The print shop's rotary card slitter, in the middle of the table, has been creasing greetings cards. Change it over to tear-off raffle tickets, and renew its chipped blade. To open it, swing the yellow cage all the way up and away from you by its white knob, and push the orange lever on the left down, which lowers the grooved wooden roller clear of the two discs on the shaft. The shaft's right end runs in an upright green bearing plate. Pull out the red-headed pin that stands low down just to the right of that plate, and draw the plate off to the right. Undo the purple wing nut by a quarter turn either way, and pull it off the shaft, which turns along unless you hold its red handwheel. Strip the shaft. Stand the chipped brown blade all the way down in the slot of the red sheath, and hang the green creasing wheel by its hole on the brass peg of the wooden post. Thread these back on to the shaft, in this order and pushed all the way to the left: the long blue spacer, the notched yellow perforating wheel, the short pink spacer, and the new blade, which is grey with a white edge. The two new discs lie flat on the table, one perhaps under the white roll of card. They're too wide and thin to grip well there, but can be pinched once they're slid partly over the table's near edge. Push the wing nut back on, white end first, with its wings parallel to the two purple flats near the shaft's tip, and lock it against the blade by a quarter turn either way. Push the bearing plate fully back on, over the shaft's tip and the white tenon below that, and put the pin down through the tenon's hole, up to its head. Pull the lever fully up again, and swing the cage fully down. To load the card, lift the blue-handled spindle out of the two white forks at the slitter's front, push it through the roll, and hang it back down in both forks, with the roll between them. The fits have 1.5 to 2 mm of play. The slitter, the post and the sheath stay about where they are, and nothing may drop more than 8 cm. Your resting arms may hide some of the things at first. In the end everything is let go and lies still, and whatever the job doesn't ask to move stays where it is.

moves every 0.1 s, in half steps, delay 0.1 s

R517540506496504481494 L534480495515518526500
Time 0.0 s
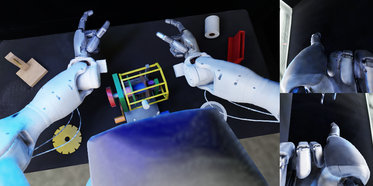C576 R521664352407500538468448421096e608619266 L466654355570487570440544567096e417622242

R535580509489508463494 L568460489532536552500
R555564472499490457485 L583452472524544554484
R567540432510472453487 L591454455509548555484e474436509
R574528417507472456489 L578460436510548561480e467428499
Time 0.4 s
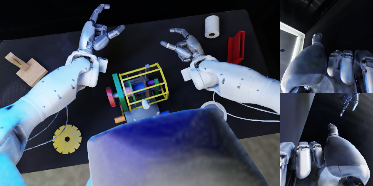C576 R530677348409526533458458420080e612615265 L482646350588506547453512587083e415613246

R569520410504474462493 L567470422513546564486
R568514408503478466493 L552476415517544565486
R562512405501480467500 L543484409521544566490
R560510404499482467500 L531490406526546562489
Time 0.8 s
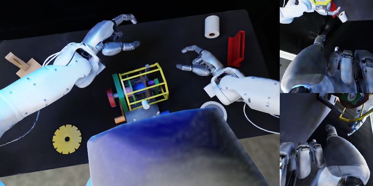C576 R544681327416552517465472411066e625603256 L497640331586548517489485598056e409596245

R561510402498484469500 L526492405528548561493
R559508402498486471500 L517498406531548559500
R559508402498488471500 L515500405531548557500
R558506404500488471500 L510506402530550555500
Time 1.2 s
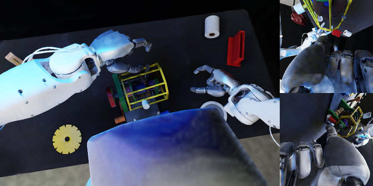C576 R557684305430571506471479407065e635596241 L503640309558581504536470588046e407581242

R555506403497488473500 L506506403530552555500
R545506417497492477500 L504506411526548550500
R538506432500494482500 L502506421524546544500
R536506434500494482500 L500508422522544541500
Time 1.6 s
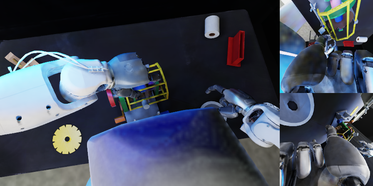C576 R568685285444583500475483405065e641593220 L504642289523597508577477560046e408569239

R536504432498494481500 L499508424522544541500
R536504432497494483500 L500504459512524523500
R536506434497494483500 L499502494503504505500
R520504461498496489500 L500500500
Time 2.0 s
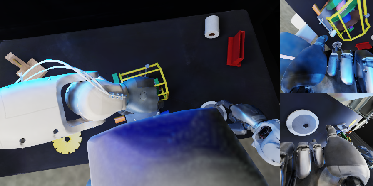C576 R575686271457590496478486403065e641590205 L504643277504599517592490537046e412562240

R504502491
hold
hold
R503534496 L501526504
R505570495 L504552511498502498500
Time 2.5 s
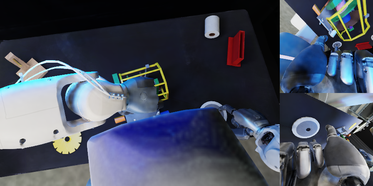C576 R577688268459591496479486403065e641589203 L504644277504598517592490537046e412562240

R503562496 L506558509
R500546498 L504558509
R498524500 L503540507
R498506500 L504522503
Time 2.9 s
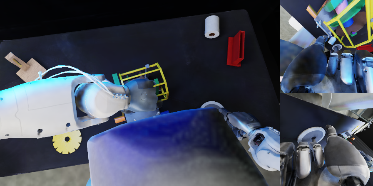C576 R578699267459591496479486403065e642592217 L505656279505599516592489537046e415567246

L502510502500500500467
L500502500500500500467
L500500500500502500492
hold
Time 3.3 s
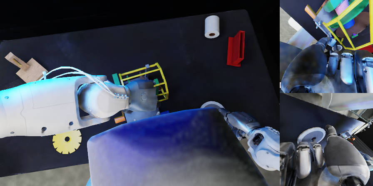C576 R578700267459591496479486403065e642592218 L505658280505599516592489537017e416568248

hold
hold
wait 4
R498504500 L498482508504500501500
R498508502 L495464515507500504500
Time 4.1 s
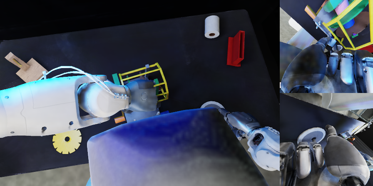C576 R578700267459591496479486403065e642592218 L505657280505598517593489536017e416568247

R509506494 L493454525509498504500
R519502486 L492448531510498502500
R527500479 L487444542512500502500
R531500476 L486442550512500502500
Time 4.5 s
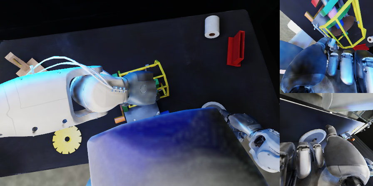C576 R580701265459591496479486403065e642592216 L503647286502597523593489535017e415563244

R536500473 L482448558512498502500
R539500469 L481454563512498502500
R541502468 L480462569514500503500
R541502468 L479470571513500505500
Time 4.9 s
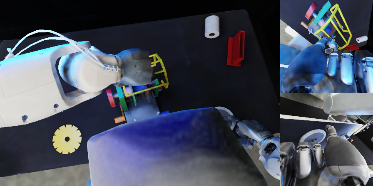C576 R588701260459591496479486403065e641589208 L499637299500595532593488535017e415559242

R541502468 L479480573511500504500
R541502468 L479488573512500502500
R541502468 L479498573514500503500
R544502466 L478506575514500503500
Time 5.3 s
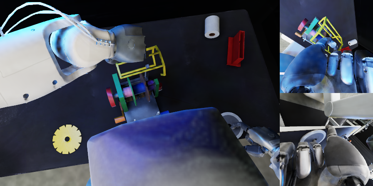C576 R596701253459591496479487403065e641586202 L494634315497591541594488533017e418559244

R537502471e500482502 L482514568512500502500
R529502477e500484510 L483518562510500502500
R523504478 L487520553510500502500
R525504479 L492520541508500502500
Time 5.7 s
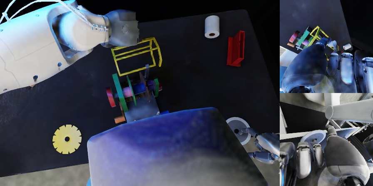C576 R603700248459591496480487403065e640583200 L489637329494588548594488532017e421562250

R517502485 L494518531506500501500
R506502493 L495516525506500499500
R503502496e502494519 L498514522
R503504496e503494523 L498512522504500501500e514502511
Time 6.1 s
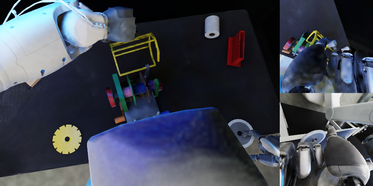C576 R605700246459591496479487403065e640582200 L487642336493585552594488532017e424565253

R501504496 L499510516e513498509
R501502496 L500508510504500499500
R503502496 L501502506
R503502496 L504498503
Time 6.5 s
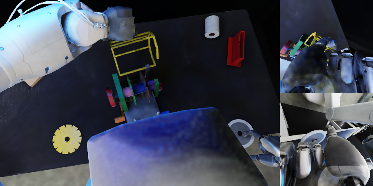C576 R606701246459591497479487403065e640581202 L486644339493584554594488532017e425566254

R501502496 L504498503
R501504496
R503504496
R503502496
R501502496
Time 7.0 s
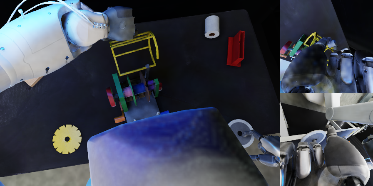C576 R606701246459591497479487403065e640581201 L487644339493584554594488531017e425566254

R501502496
R503502496
R503504496
R501504496
R501502496
R503502496
R493470505 L502498500500500498526
R481436512498500502500 L502498500500500498526
R454428537502494513500 L502498500500500500513
R427432559503488523500e500484512
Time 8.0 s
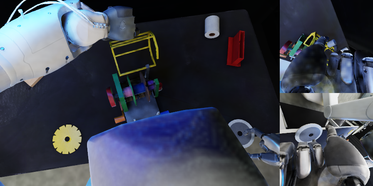C576 R602692249457590495480485403065e639577197 L487644339493584554594487531036e425566254

R417436567505486526500e506496530 L496466479497498493500
R414442562503486525500 L495432456497496487500
R413444566503486525493 L465424454488488459500
R410446569505486527493 L436430454477480432500
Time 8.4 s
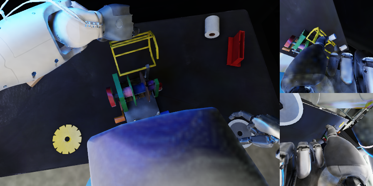C576 R584678263441580493493486401063e639577201 L486634333501586551591478534038e419564247

R408456573505486527491 L417460448471468431500
R405464575505484527494 L410486441468460436500
R401478576504484529491 L420524433460454445500
R401490576504484529493 L429556426453452452500
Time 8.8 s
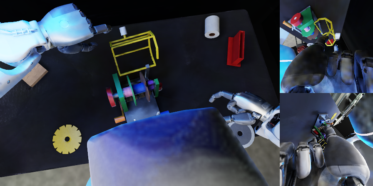C576 R564669280426566488506488401049e641587215 L469628320534587536559450563038e400573227

R401508574504484529492 L452574423450452453500
R399524573505484527495 L471584423448454453500
R404542568505484526500 L487584422449456451505
R410554563505486526500 L500584422451456449505
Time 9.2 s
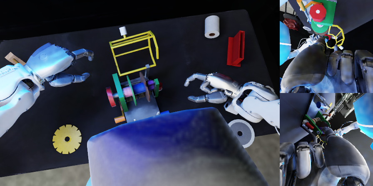C576 R543673297415550481519495402037e634602241 L460644304557580519514468594039e393585210

R425554546502488521500 L510580422453454450500
R441550537501490516500e441598521 L516574424453454450500
R468526518500494508500e471570490 L522570425456452448500
R493512496 L528566424457450450500
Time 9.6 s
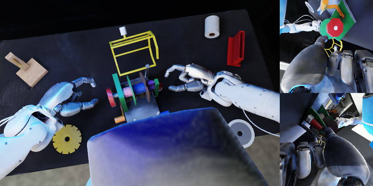C576 R529683307411538475527500404037e621619254 L463660287579559518473507596042e392591201

L531560427461452453500
L534554432462454456500
L536548436463456460500
Re502510488 L535542438465458462500
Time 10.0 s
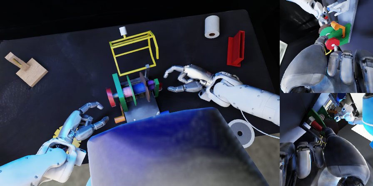C576 R529683307411537475527500404037e620621253 L469673272586536536450548572042e392595205

Re502510488 L521524466482478480500
L506508489
Le500502492
hold
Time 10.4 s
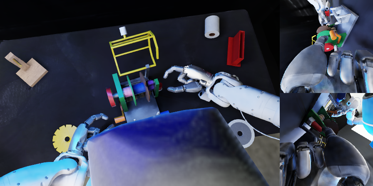C576 R529684307411537475527499404037e620622252 L473677266585530544448562559042e393600208

hold
hold
hold
hold
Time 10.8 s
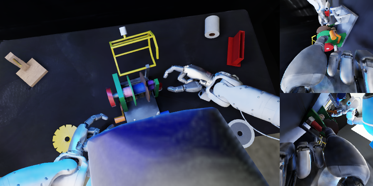C576 R529683307411537475527500404037e620622252 L473677266585530544448562559042e393600208

hold
hold
R477508491 L526508513
R454518485 L552518527
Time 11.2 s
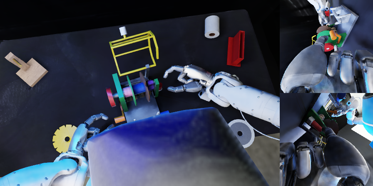C576 R528684307411538475527500404037e620623252 L474678267585530544448562559042e393601209

R462514488 L543514519
R477508493502502502500 L527506508e507526504
R490502498502502502463 L511502504498500500466e500516488
R498500500500500500463 L500504498498500500466
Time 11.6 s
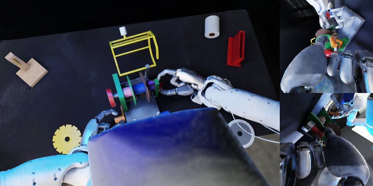C576 R521686304410537476526500403027e617626253 L481680270585530544448562559031e396607216

R500500500500500500487 L500500500500500500490
R500500500500500500487e502506492 L500500502500500500493
R500498500500500500487 L500500500500500500493
R500500500 L500500500500500500493
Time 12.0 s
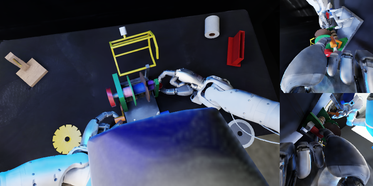C576 R521686304410537476526500404017e617627253 L481680270585530544448563558019e396607215

hold
hold
hold
hold
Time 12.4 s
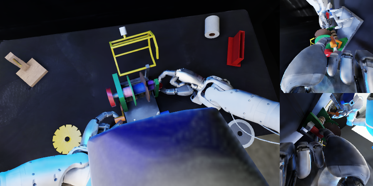C576 R521686304410537476526500404017e617626252 L481680270585530543448563558019e396607215

hold
R500480500 L501510496497500505490
R500462500 L501522494496500511490
R526450511503498495490 L501528494494500511490
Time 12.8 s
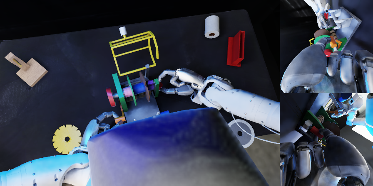C576 R521684304410537476526500403017e619625252 L481681270584532543447561558019e396608215

R551446521504498489490 L501530494491498513490e504520493
R559470532519494459490 L499528496493498513490e501530467
R559496541531488431490 L495526495494498509490
R554510546533488427490 L495524497494498509490
